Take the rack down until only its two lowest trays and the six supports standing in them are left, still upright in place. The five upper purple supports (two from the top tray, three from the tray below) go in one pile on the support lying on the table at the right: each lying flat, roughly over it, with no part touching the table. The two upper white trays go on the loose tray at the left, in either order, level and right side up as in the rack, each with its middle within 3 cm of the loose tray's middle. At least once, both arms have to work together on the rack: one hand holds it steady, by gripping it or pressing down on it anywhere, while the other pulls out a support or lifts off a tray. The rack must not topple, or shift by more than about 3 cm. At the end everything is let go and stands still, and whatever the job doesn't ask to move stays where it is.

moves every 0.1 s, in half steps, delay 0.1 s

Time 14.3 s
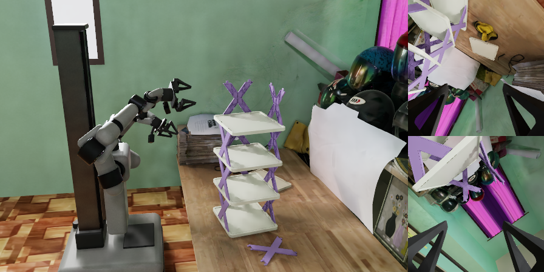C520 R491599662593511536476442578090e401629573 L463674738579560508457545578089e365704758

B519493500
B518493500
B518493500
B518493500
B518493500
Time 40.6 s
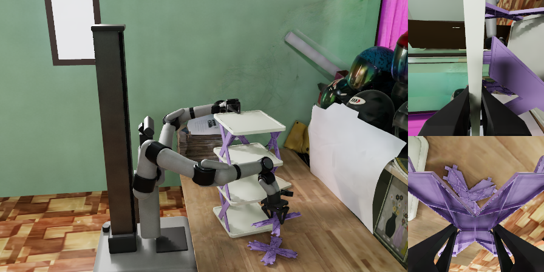C520 R580731611514599493566486426056e502660589 L544635703530508405496600507014e457662757

R498620512491500509490 L498464502
R502606514 L498460500
R501580508 L500456500
R500562498 L500456500
R504530499 L500460500
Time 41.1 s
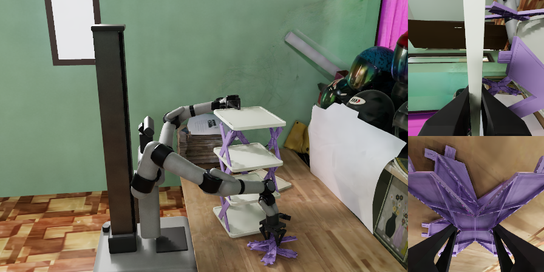C520 R578758613505599487566486427056e508672599 L544629704530507405497600506014e457659756

R505510505 L500462500
R505500505502498498517 L500474500
R506498503502500498517 L500482500
R504498501500500498515 L500486500
L500486500
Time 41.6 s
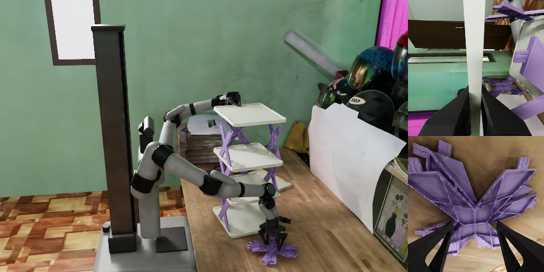C520 R578761613506599487566486427071e508674600 L544626704530507405497600506014e458657755

L500486500
L500486500
L500488500
L500492500
L500494500
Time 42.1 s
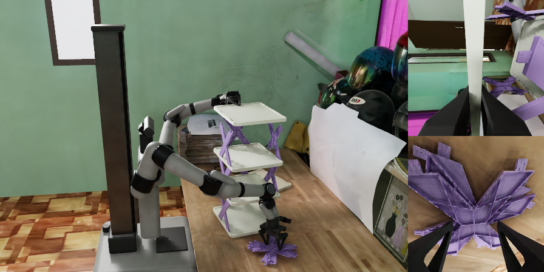C520 R579761613506599487566486427072e508674600 L544625704531507405497600506014e458657755

L500496500
L500496500
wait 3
R500468498500500500496 L506496515500486500490
R500438498 L512496530500472500490
R493396493500492498500 L509494550500458498490
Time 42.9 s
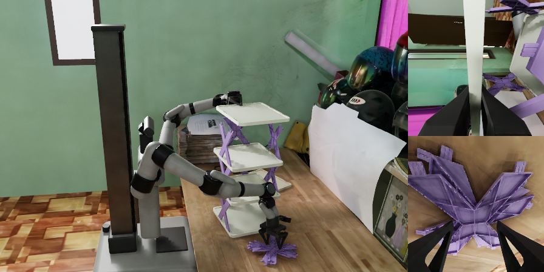C520 R579758613507599487567486427069e507672598 L547625705537508408495600507014e456658756

R486374486498484498500 L511488564498448498490
R470384472495466493500 L512488572498442498490
R458398464494450487500 L514488573498440498490
R451410459496442487500 L515490571500442498490
R452408453494444487500 L515492569500442500490
